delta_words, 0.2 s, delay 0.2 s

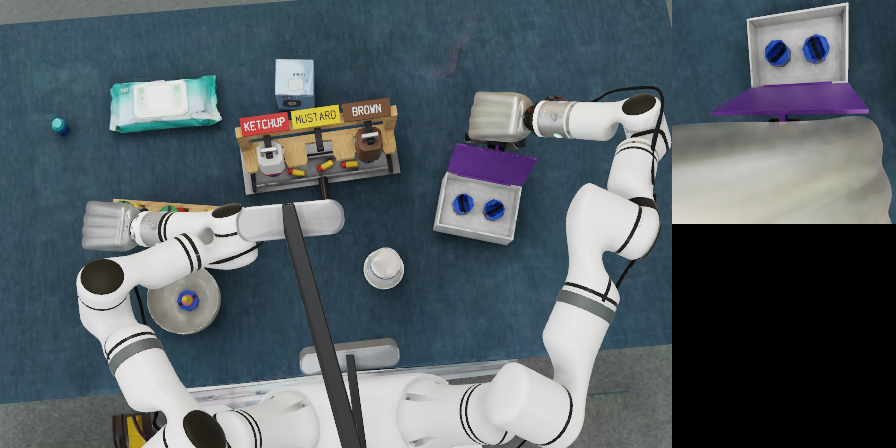R 284 1416 413, 14 94 -31, -94 22 24, 31, tips -18 95 120, -34 126 144, -32 81 87, -42 81 67, -56 83 54. L -371 1436 293, 3 91 42, -100 0 7, 35, tips -3 93 122, 13 128 146, 18 80 84, 35 78 77, 50 82 63. Camera 1569, 0 98 19, 100 0 0

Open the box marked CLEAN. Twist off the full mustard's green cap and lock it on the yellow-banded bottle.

R right 0 close 16t500499501i500501500 L right 31 up 28 away 10 tipnear 3 cw 2 tipright 4 close 35i500501500
